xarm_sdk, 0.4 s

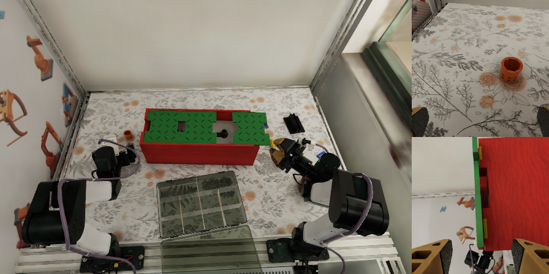R 320 -258 148, 71 71 -3, -6 2 -100, 50. L 386 339 65, 88 19 -43, 20 -98 -1, 93. Camera -102 16 879, 54 -3 -84, -5 -100 1
right.set_servo_cartesian([319.7, -257.5, 148.4, -91.6, 3.2, -45.2])
right.set_gripper_position(461)
left.set_servo_cartesian([385.7, 339.4, 64.9, -178.1, -64.2, 10.1])
left.set_gripper_position(850)

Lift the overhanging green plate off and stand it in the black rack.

right.set_servo_cartesian([334.2, -244.1, 151.2, -90.7, 1.4, -43.7])
right.set_gripper_position(459)
left.set_servo_cartesian([385.7, 339.4, 65.0, -178.0, -64.3, 10.0])
